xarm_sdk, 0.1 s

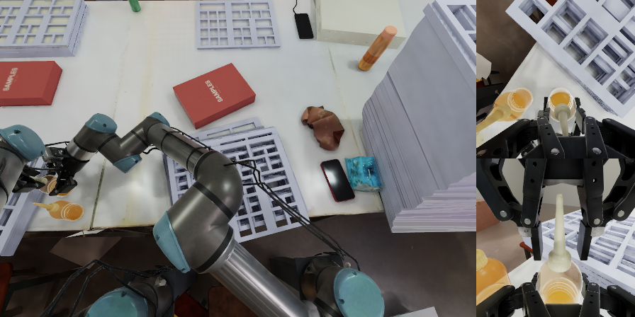R 367 617 63, -48 74 -47, 84 54 -1, 60. L 370 612 128, -1 0 -100, 84 54 -1, 44. Camera 133 19 804, 37 -6 -93, -7 -100 4
right.set_servo_cartesian([366.8, 616.5, 62.8, -178.8, -61.7, 121.3])
right.set_gripper_position(586)
left.set_servo_cartesian([370.1, 611.6, 128.3, -179.6, 0.0, 122.6])
left.set_gripper_position(426)

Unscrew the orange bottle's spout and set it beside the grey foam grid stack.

right.set_servo_cartesian([366.8, 616.5, 62.8, -178.6, -61.6, 121.1])
right.set_gripper_position(199)
left.set_servo_cartesian([370.6, 610.7, 123.3, -179.6, 0.0, 122.3])
left.set_gripper_position(38)
